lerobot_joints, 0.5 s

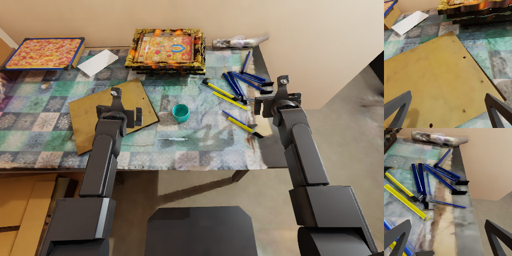R joints -7 8 0 -85 1 0 33, 616 -270 146, 85 -10 -51, -2 -99 15, 99. L joints 5 -10 -1 85 -1 1 -35, 597 283 125, 82 12 -56, 2 -98 -18, 99. Torso joints 20. Base. Camera 215 24 652, 49 1 -87, -2 -100 -2
{"right_j1.pos": -6.7, "right_j2.pos": 7.9, "right_j3.pos": -0.1, "right_j4.pos": -85.3, "right_j5.pos": 0.8, "right_j6.pos": -0.3, "right_j7.pos": 33.3, "right_grip.pos": 99, "left_j1.pos": 4.6, "left_j2.pos": -9.6, "left_j3.pos": -0.5, "left_j4.pos": 85.1, "left_j5.pos": -0.8, "left_j6.pos": 0.8, "left_j7.pos": -34.6, "left_grip.pos": 99, "t1.pos": 20.0, "forward.pos": 0.0, "left.pos": 0.0, "turn_left.pos": 0.0}

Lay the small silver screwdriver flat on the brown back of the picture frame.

{"right_j1.pos": -6.7, "right_j2.pos": 7.9, "right_j3.pos": -0.1, "right_j4.pos": -85.3, "right_j5.pos": 0.8, "right_j6.pos": -0.3, "right_j7.pos": 33.3, "right_grip.pos": 99, "left_j1.pos": 4.6, "left_j2.pos": -9.6, "left_j3.pos": -0.5, "left_j4.pos": 85.1, "left_j5.pos": -0.8, "left_j6.pos": 0.8, "left_j7.pos": -34.6, "left_grip.pos": 99, "t1.pos": 20.0, "forward.pos": 23.6, "left.pos": -8.6, "turn_left.pos": 0.0}
